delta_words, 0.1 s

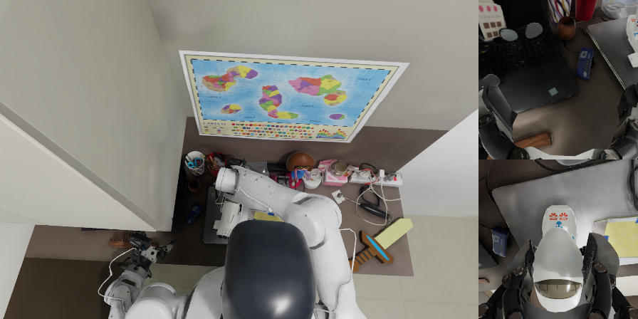R -3 1136 355, 3 99 16, 97 1 -24, 61. L -289 1138 197, 33 29 90, 94 0 -34, 120. Camera 1277, 1 91 41, 100 -1 0

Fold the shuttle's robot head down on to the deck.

R right 3 down 26 away 10 tipnear 1 close 40
